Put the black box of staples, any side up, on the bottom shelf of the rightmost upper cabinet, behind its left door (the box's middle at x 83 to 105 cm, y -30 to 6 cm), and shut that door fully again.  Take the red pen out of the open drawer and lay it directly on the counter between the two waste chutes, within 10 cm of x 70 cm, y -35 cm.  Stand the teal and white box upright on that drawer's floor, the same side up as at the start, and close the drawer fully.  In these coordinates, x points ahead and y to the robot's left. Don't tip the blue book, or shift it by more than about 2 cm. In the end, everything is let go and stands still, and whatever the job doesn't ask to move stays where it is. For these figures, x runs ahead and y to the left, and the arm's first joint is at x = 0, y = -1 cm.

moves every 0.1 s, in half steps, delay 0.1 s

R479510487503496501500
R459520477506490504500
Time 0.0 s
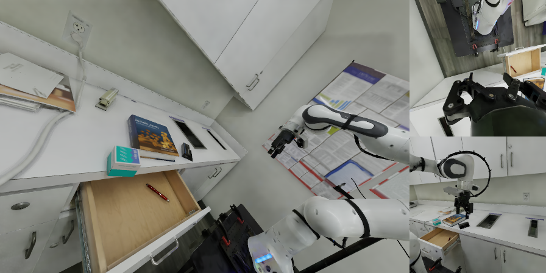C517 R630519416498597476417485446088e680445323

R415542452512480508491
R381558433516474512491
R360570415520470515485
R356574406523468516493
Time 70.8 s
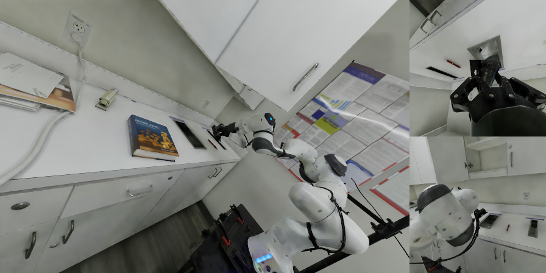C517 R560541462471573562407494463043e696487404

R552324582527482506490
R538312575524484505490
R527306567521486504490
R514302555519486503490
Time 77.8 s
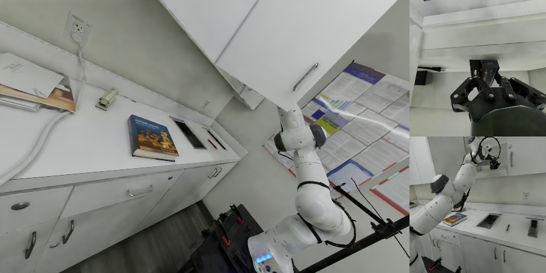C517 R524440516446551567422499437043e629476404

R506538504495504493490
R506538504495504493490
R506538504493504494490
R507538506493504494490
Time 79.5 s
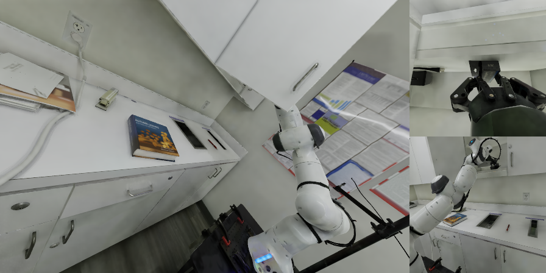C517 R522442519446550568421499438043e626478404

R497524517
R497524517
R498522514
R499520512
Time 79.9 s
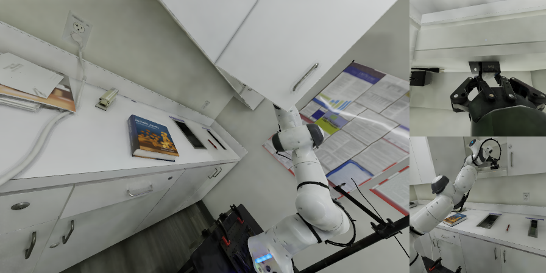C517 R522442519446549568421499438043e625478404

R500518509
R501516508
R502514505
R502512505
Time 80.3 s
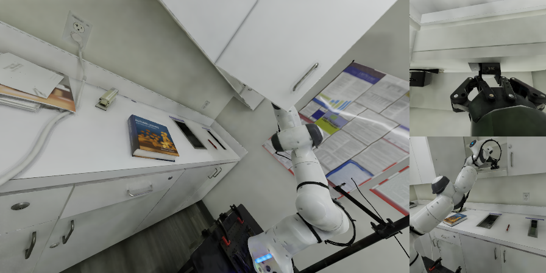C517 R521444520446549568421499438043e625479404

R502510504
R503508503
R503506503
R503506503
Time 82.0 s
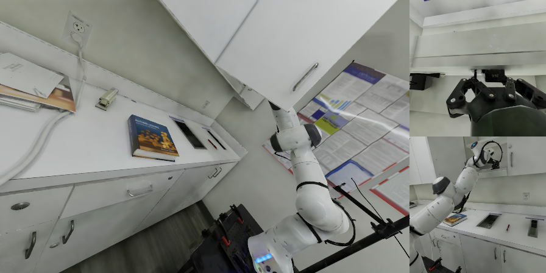C517 R522448522448551568421500439067e624480404

R497478488
R500480491
R502486495
R503494497
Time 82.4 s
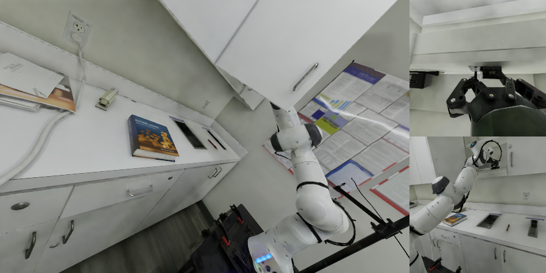C517 R522445521447550568421500439066e624479403

hold
hold
R513482490503500501500
R525460478503500503500
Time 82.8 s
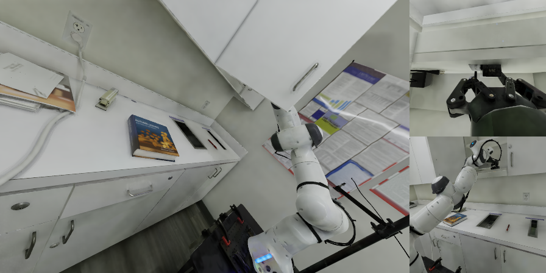C517 R522444521447550568421500439066e625478403

R559432450503504501500
R587412424500510500500
R619426397488518492500
R637452380478526486500
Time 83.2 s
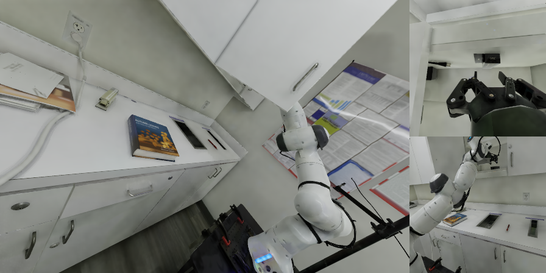C517 R532431514448550570419499441066e636472403

R653478380472526482500
R659492390471526480500
R669500408473520479489
R673502421474516481489
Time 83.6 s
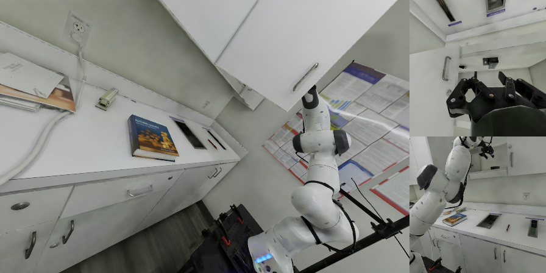C517 R556425497462564566413499451064e653463399

R675500427475512483484
R674498429477508484493
R662492411479508481487
R649486392480508478493
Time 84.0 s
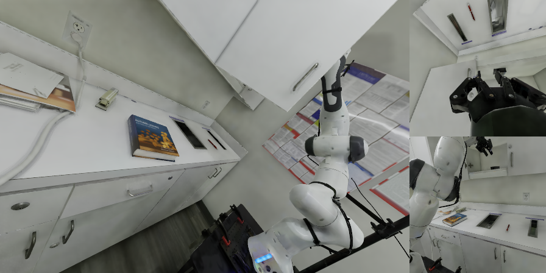C517 R584423486471576558410499456046e665458393

R624480366481512476490
R606476348484514474500
R584472334486518473500
R570472327488520473500
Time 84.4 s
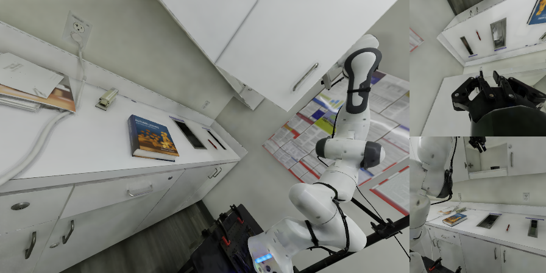C517 R601420464482585549409505458036e671453385

R555472323489524474500
R544472323491526475500
R535470323492526477500
R529466323492526477500
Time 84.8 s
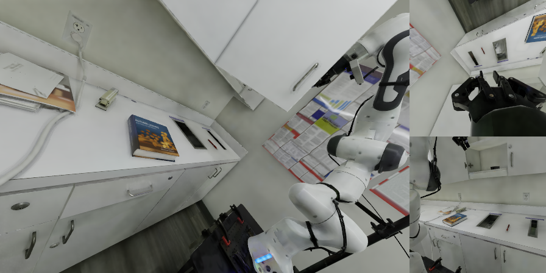C517 R608417435498589545407515465036e669447374

R522466322493526479500
R514466319494528481500
R504468317497528484500
R497470315500528485500
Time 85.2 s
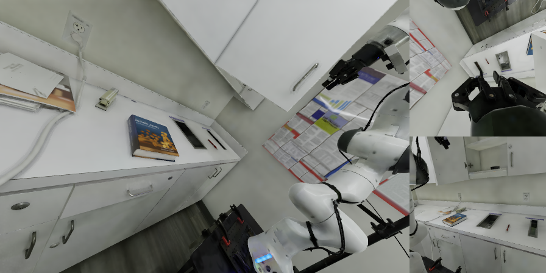C517 R611413407514590540407526473036e660442361

R478480317509530490500
R463488317515530494500
R432508337528528503500
R410524356540526511500
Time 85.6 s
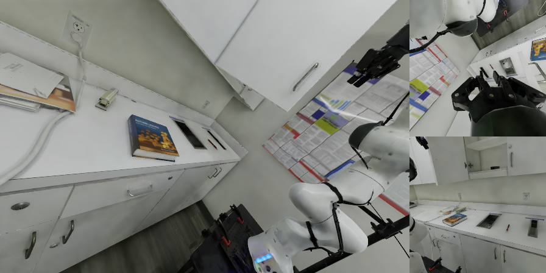C517 R606412379525586544407534487036e651440348

R383550408554520522500
R364570455565516528500e526502554
R346588503574510535500e533504588
R335598533581504539500
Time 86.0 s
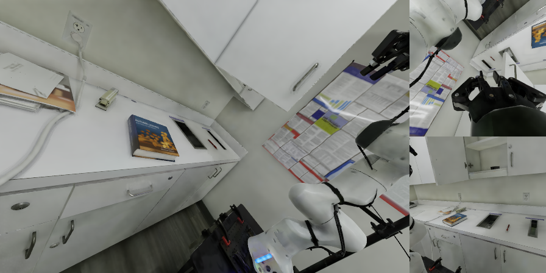C517 R589418363524572565404526506036e649440344

R339602547579498535500
R352600550574496533500
R385582542555494526500e506508558
R412562534542492521500e500506548
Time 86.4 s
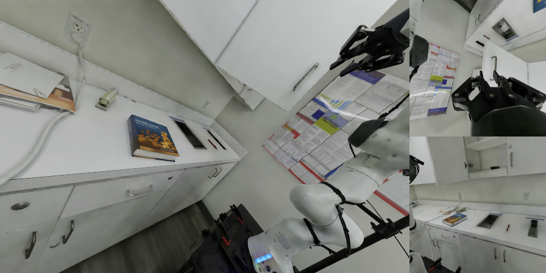C517 R568430367518546587402508516036e650440351

R443540525524490515500
R463524521510490513500
R475514518502490510500
R479510516500492509500
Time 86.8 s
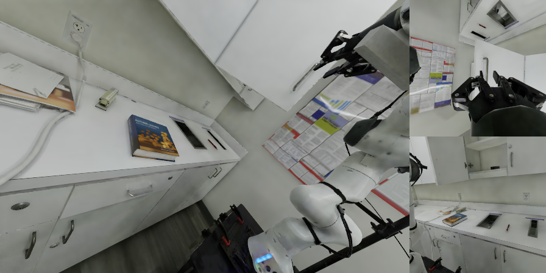C517 R564433368516537591401503516036e650440353

R479508516501492506500
R478510514501494506500
R481508513502496504500
R488506507
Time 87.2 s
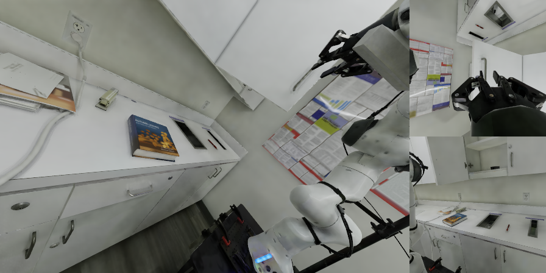C517 R562434369512538592401501513036e650441355

R493502505
hold
hold
hold
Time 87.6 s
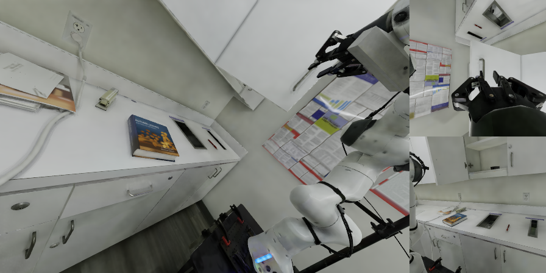C517 R561435370512537592401500513036e651441357

hold
R504506518
R506512534
R509522555
R510528568
R512528567498496501500e521518572
R511528561e520520570
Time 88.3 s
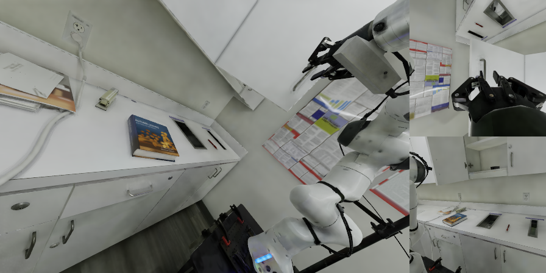C517 R563437378513537592401500514036e653442361

R508522538
R503516516
R499510503500496500464
R498506495500498500464
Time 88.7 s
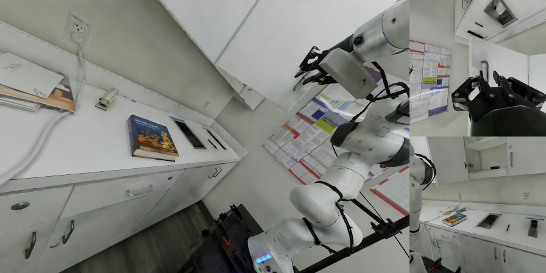C517 R564439384512538592401500513034e655443368

R497504493500498500467
R498502495500498500477
R498502496500500500487
R496502500500500500491
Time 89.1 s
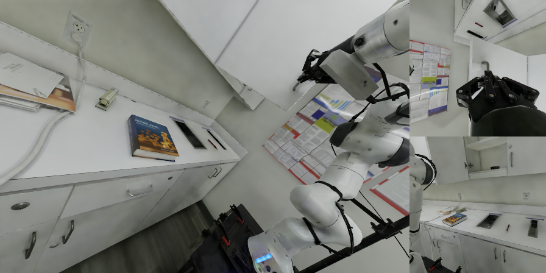C517 R564440383512537592401500512009e655444368

R496502502500500500491
R496502502500500500491
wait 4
R509502516500496500491
R522502530500494500491
R547502562500488500491
R569502592498482501491
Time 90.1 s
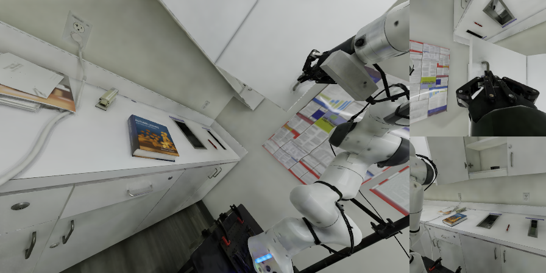C517 R564440383510537592401500511009e656445371

R589502627497478499491e595588650
R601502654497474499491e611614661
R599502675500472500491
R591502681501470502491
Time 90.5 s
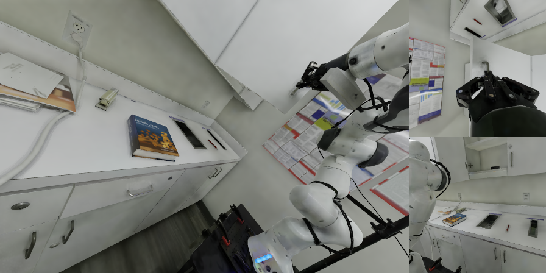C517 R577440400501538592400501501009e668456388

R574502682501468502491
R558502676502466504491
R542502669503464503491
R531502664503464503491
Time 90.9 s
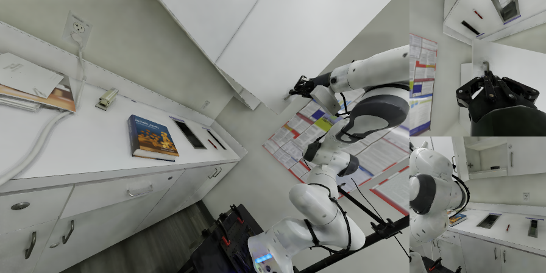C517 R588440427489540591401500488009e684475403

R517502661505466502491
R509502660504468500491
R498502658504468500491
R489502658502470499491e535570509
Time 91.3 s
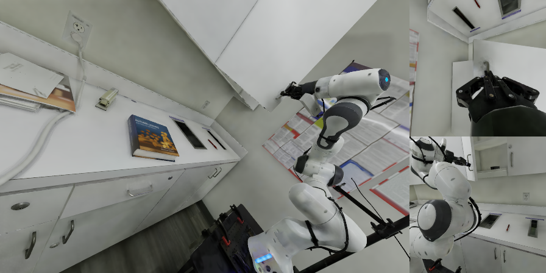C517 R591439452475537589404499473009e694493408

R478504658499470498491e523546503
R469504658498472496491
R458504656498474496491
R451504655497474497491e472496515
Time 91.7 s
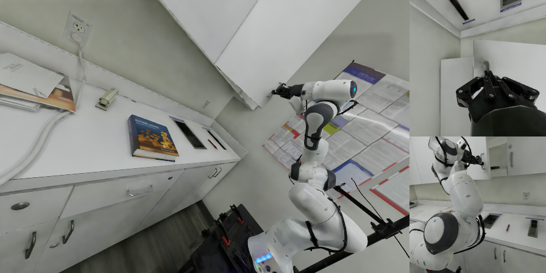C517 R588439476461536585409499459009e696502411

R439504654496474495491e456484519
R431504651496474495491
R428504635493476494491
R427504622492478492491e426456520
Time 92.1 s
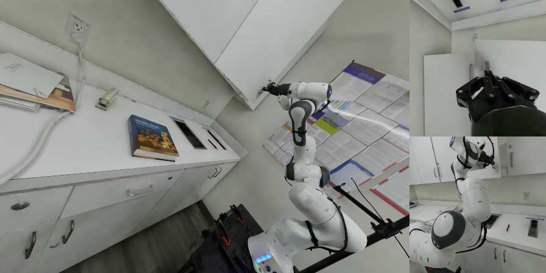C517 R579439498449533579416499447009e689504414

R434504597492482492491e435448511
R443504578492486492491
R454504555491490491491
R463504540491492491491
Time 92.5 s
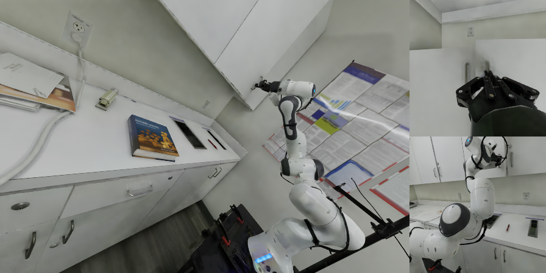C517 R571440511443533575420499440009e681502417

R470504531492492492491
R476504524492492492491
R478504520493494494491e482458493
R479504518493494494491e485458491
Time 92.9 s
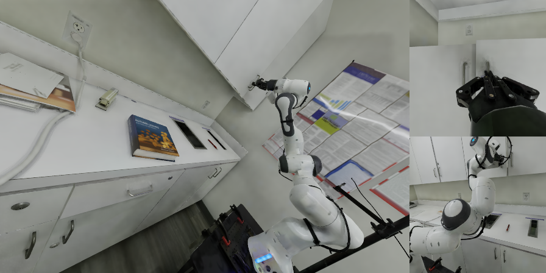C517 R566440517441534573422499437009e675500418

R482504514493496494491
R483504512492498492491
R488504507493498494491
R491504504493498494491
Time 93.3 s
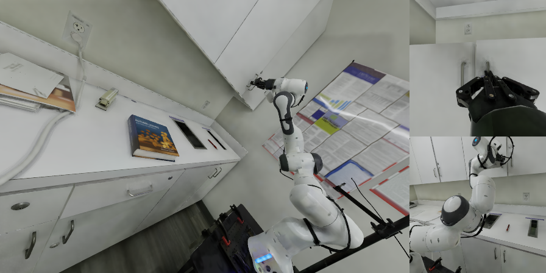C517 R564440519440535572423499437009e673498418

R493504503495498493491
R493504503495498493491
R493504503495498493491
R493504503495498493491
R493504503495498493491
R493504503495498493491
R493504503495498493491
R493504503495498493491
R493504503495498493491
R493504503495498493491
R493504503495498493491
R493504503495498493527
R493504503495498493527
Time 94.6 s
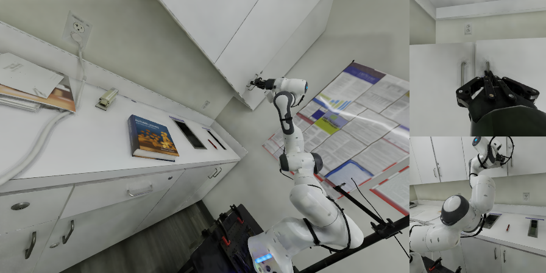C517 R564440519440535572423499436010e673498418

R493504503495498493527
R504492505496500495517
R516482506498502496508
R521480504
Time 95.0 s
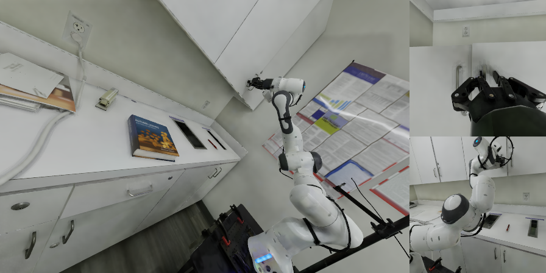C517 R561442519439537570424499435037e671497418

R517488503
R513498501
R509508500
R506512499
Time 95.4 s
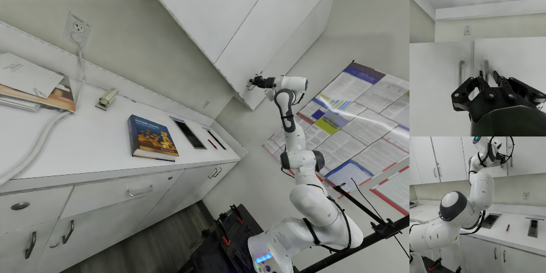C517 R563439520440537571423500436037e671494417

R504510498
R500506496
R514496476
R528486459
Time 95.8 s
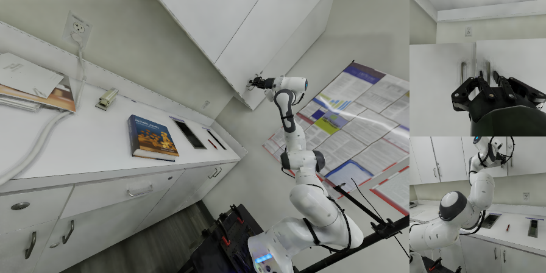C517 R563440520441538571423500436037e672494417

R551470432499500503507
R572458411499500503507
R580454399500500504510
R583454396
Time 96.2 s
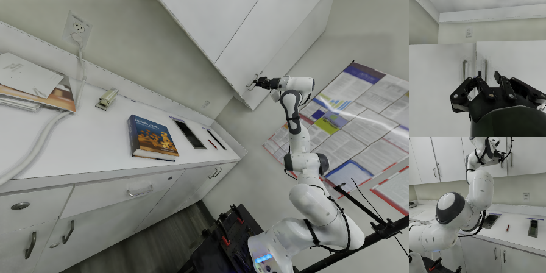C517 R571435511441539571424501435044e680493414

R567466414500502504507e576496469
R549474432e559496474
R530486458
R516488477
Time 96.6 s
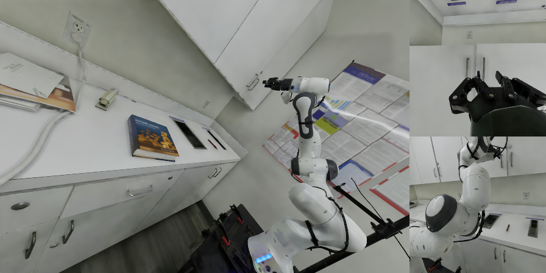C517 R580431500441539571424502435051e689492411

R507488486
R505486491501502506500
R505486491501502506500
R508486492501502506500
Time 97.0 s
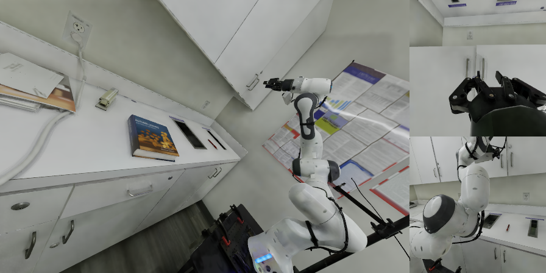C517 R580432500441539571424502435051e690492410

R508486494
R507488497
R506494499
R504498500
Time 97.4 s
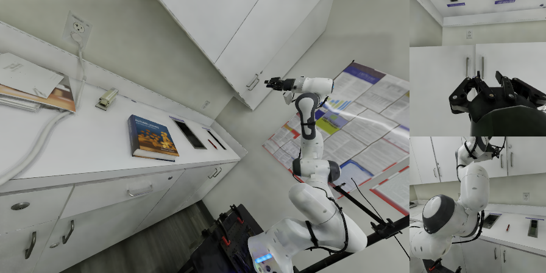C517 R580430498441538571423500436051e691492410

hold
hold
hold
hold
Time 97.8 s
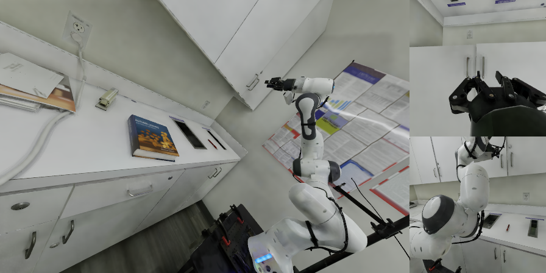C517 R581430499441538571423500436051e691492410

hold
hold
hold
hold
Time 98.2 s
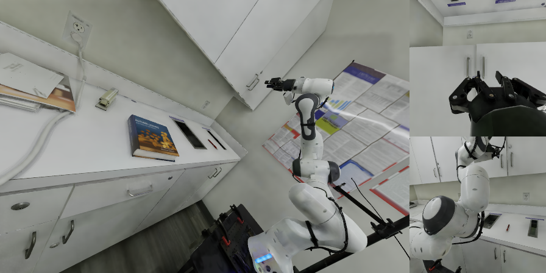C517 R581430499441538571423500436051e691493410

hold
hold
hold
hold
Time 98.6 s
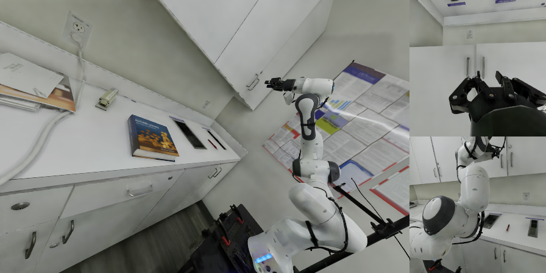C517 R581430499441538571423500436051e691493410

hold
hold
hold
hold
